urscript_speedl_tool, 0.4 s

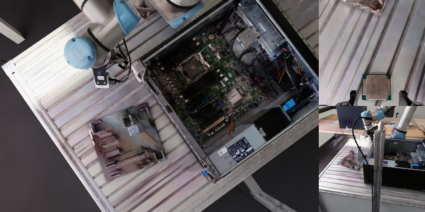R -143 1030 246, 13 97 21, 84 0 -54, 58. Camera 1092, 0 100 7, 100 0 0

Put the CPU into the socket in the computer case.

speedl(in_tool([0.010, 0.001, 0.092, 0.00, 0.00, 0.00]), a=5)
rq_move(84)
